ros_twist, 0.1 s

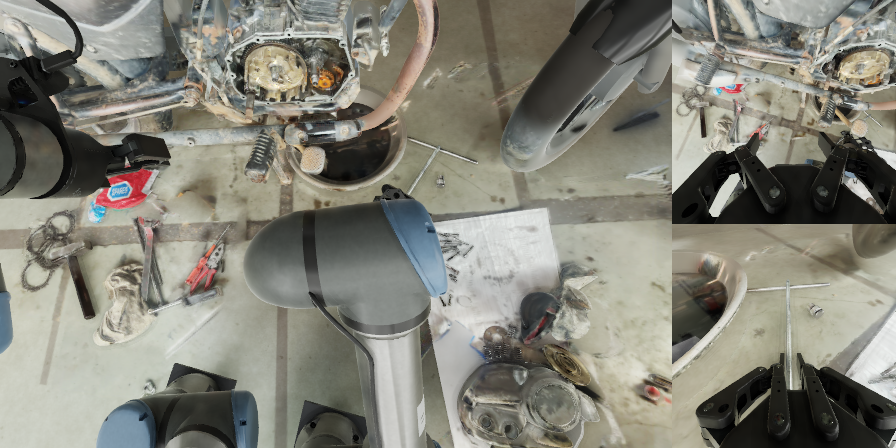R 628 -222 20, 65 -26 -71, -36 -93 1, 20. L 412 176 521, 36 19 -91, 52 -85 2, 88. Camera 279 -199 918, 26 16 -95, 23 -97 -10

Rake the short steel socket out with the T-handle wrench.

right_twist: {linear: {x: 0.004, y: -0.026, z: 0.184}, angular: {x: 0.11, y: 0.24, z: 0.16}}
right_gripper: {position: 0.035}
left_twist: {linear: {x: 0.000, y: 0.000, z: 0.000}, angular: {x: 0.00, y: 0.00, z: 0.00}}
left_gripper: {position: 0.088}
